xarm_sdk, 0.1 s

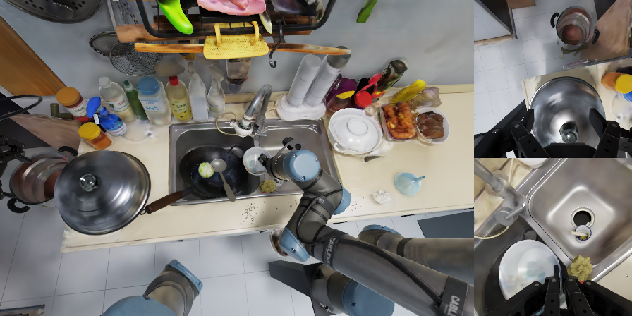R 432 -151 109, 33 -3 -94, -68 -71 -21, 6. L 421 541 302, 1 9 -100, 98 -21 0, 87. Camera 183 69 863, 37 -13 -92, -15 -99 8
right.set_servo_cartesian([432.2, -150.7, 109.0, -167.6, -14.6, -46.8])
right.set_gripper_position(61)
left.set_servo_cartesian([421.4, 540.7, 301.9, -179.8, -5.0, 77.6])
left.set_gripper_position(846)

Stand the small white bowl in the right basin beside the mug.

right.set_servo_cartesian([454.4, -225.5, 93.2, -166.6, -14.6, -50.0])
right.set_gripper_position(0)
left.set_gripper_position(850)
